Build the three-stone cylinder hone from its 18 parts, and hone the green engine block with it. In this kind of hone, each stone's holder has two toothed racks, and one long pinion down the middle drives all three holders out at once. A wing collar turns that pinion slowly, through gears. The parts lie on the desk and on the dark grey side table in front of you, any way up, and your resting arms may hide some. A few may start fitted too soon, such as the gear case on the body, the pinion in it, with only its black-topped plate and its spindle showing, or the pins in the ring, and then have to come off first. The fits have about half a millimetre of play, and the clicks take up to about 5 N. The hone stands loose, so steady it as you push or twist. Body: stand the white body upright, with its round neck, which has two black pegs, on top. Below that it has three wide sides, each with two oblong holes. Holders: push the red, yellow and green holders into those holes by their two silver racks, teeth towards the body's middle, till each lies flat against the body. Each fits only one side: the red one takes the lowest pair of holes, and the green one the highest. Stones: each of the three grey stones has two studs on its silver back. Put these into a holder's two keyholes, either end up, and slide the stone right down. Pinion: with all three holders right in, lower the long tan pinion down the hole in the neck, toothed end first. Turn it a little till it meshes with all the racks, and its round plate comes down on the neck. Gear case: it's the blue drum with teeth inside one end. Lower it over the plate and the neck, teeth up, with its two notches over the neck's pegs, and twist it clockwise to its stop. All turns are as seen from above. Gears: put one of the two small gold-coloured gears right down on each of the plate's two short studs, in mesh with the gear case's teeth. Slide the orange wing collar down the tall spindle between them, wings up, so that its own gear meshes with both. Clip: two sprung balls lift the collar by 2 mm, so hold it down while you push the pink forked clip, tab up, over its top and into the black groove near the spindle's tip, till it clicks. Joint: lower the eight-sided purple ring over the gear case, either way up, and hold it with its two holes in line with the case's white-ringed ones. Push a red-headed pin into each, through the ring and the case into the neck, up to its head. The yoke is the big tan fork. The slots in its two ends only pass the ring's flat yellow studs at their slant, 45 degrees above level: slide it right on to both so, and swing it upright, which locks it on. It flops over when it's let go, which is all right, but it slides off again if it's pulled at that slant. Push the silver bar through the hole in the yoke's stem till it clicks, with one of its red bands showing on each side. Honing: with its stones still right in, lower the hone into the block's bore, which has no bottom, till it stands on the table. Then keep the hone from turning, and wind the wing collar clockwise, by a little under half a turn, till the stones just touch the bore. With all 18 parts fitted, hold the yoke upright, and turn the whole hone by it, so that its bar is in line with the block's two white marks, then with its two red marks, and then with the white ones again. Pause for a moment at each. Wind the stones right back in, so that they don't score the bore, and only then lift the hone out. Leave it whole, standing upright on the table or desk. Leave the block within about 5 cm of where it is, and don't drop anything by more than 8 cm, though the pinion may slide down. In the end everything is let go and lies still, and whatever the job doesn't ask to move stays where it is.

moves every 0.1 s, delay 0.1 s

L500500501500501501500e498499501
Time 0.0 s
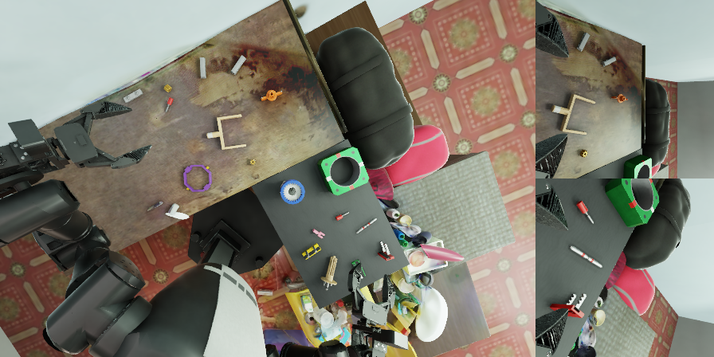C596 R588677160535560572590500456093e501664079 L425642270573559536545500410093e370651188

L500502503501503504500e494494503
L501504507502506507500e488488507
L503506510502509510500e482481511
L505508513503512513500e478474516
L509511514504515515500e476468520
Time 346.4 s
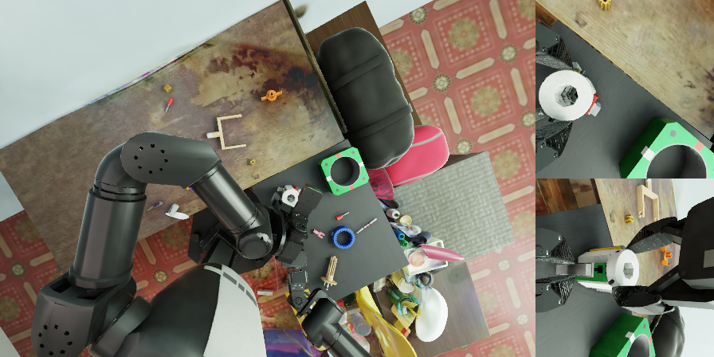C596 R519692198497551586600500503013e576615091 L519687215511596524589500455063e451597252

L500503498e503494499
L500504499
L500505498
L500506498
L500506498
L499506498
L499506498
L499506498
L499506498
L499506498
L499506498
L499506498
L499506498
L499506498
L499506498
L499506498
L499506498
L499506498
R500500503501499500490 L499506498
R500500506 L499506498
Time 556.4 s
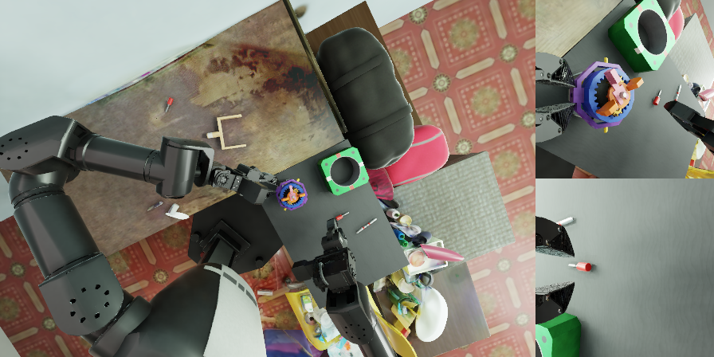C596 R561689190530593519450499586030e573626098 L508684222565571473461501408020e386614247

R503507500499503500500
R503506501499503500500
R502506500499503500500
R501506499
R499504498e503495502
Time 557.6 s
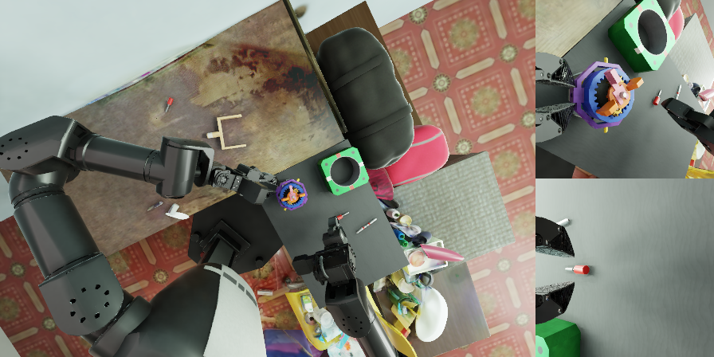C596 R563693190532593517454500589030e574625100 L508684222565571473461501408020e386614247

R508522502
R507523502
R507520502
R505517501
R503510500500501500470
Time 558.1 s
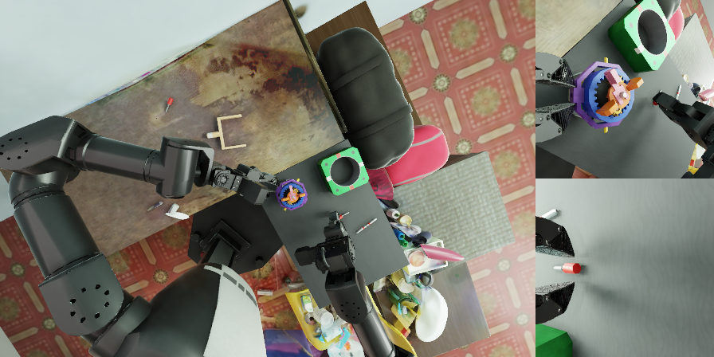C596 R566702192532593516456499590030e573627102 L508684222565571473461501408020e386614247

R501504499500501500470
R500501499500500500480e502496501
R500501499500500500488e502495501
R500501499500500500488
R500501499499500500488
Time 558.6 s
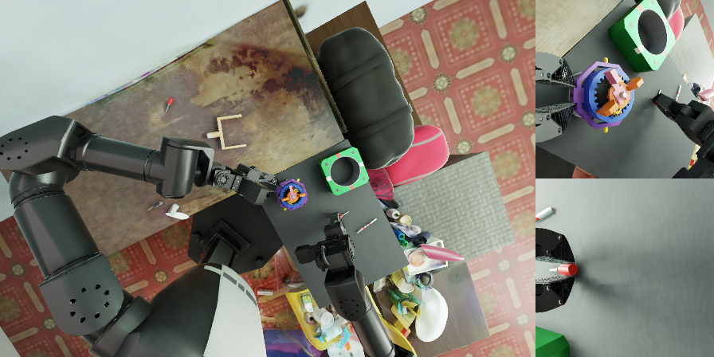C596 R567703192532593516456499590013e573627102 L508684222565571473461501408020e386614247

R500494499
R500488499
R501480501
R502476503
R502484503
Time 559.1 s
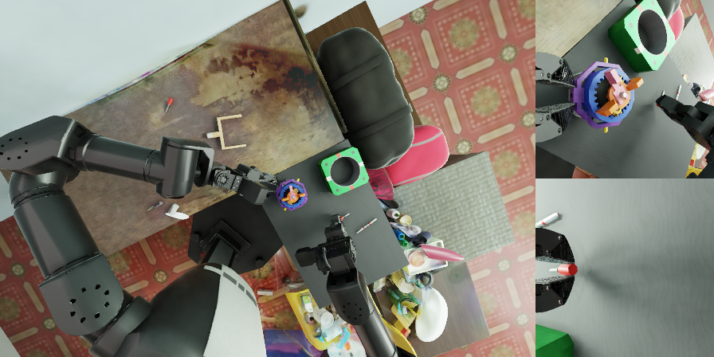C596 R566699191531594515456500590013e574626102 L508684222565571473461501408020e386614247

R502493503
R501498501
R501498501
R501498501
R501498501
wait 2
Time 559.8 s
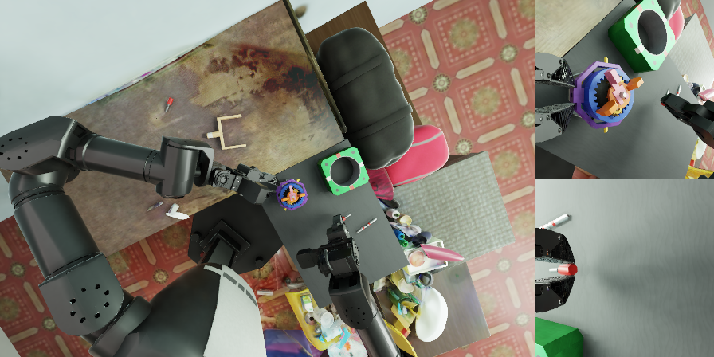C596 R567696192532593516456500590013e575624102 L508684222565571473461501408020e386614247

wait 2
R499499501501495499490
R497498502501490498490
R497497503501486497490
R496497504502484496490
R496496504502483496490
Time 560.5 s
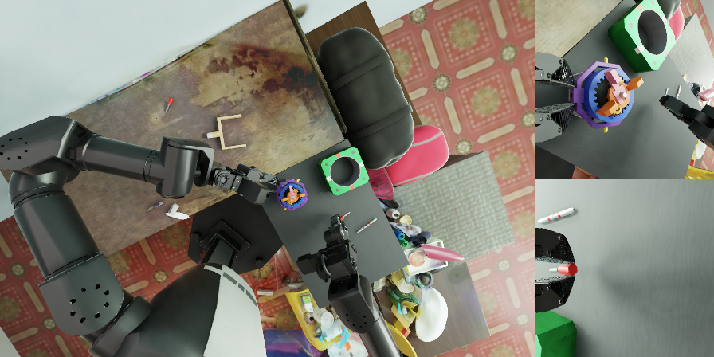C596 R565695193532592522442500582013e575622100 L508684222565571473461501408020e386614247

R495497504502482496490
R497496505502482496490
R496496504502482496490
R496495505502482495490
R495496504502481495490
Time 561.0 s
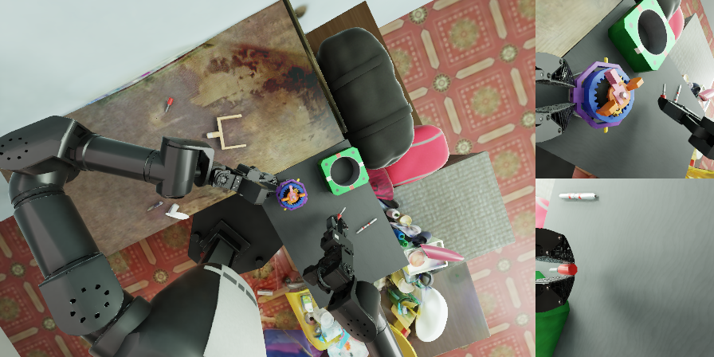C596 R563694196528589536419503558013e577618097 L508684222565571473461501408020e386614247

R495496505502481496490
R496496504502482496490
R496495505502482495490
R496496504501482495490
R495495505502482496490
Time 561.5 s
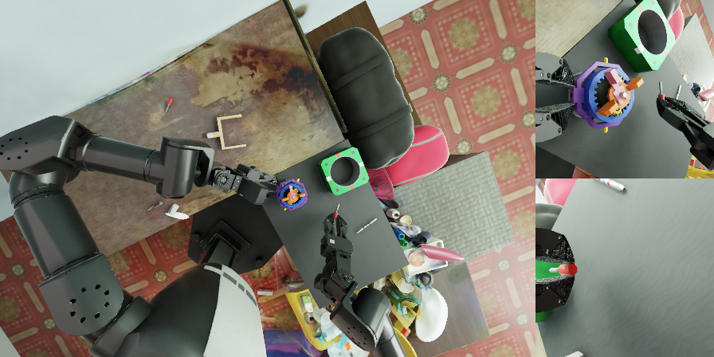C596 R559692198521586547404508527013e578614095 L508684222565571473461501408020e386614247

R496495505502481496490
R496496504502481495490
R496496504502482495490
R494496503501482496490
R495496504502482496490
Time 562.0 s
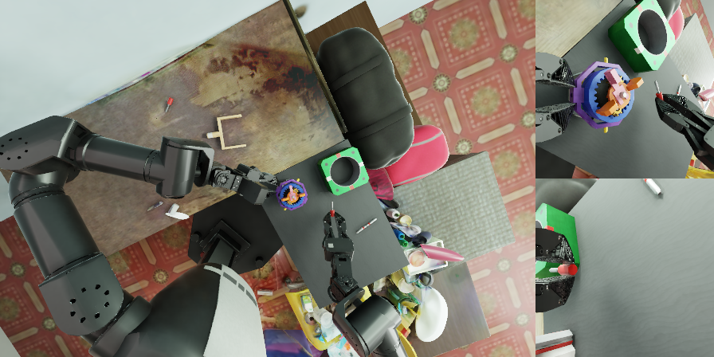C596 R556690200509583555401515493013e578610094 L508684222565571473461501408020e386614247

R495496504502482496490
R495497502501481495490
R495496504502481495490
R495497503502482496490
R494497502501482496490
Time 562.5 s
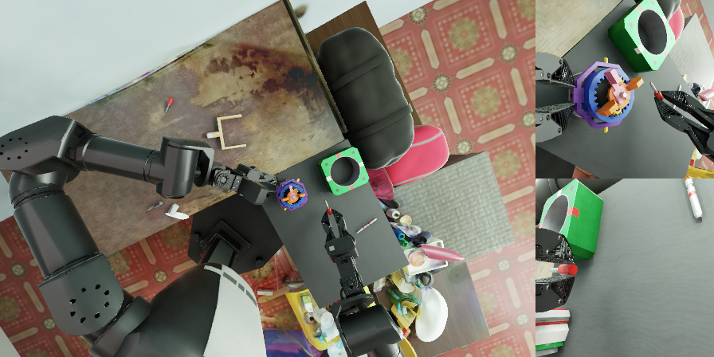C596 R553688203495581559411524460013e578607092 L508684222565571473461501408020e386614247

R495497503501482495490
R495497504502482496490
R495498502502482496490
R498499502501482495490
R498499503501482495490
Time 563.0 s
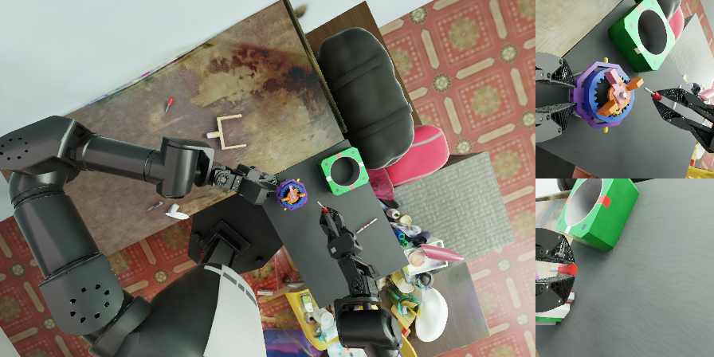C596 R549686205480580557432531433013e578605090 L508684222565571473461501408020e386614247

R498498504501483496490
R497499503501484496490
R497499504501488496490
R497500503501492498490
R496499504501493499490
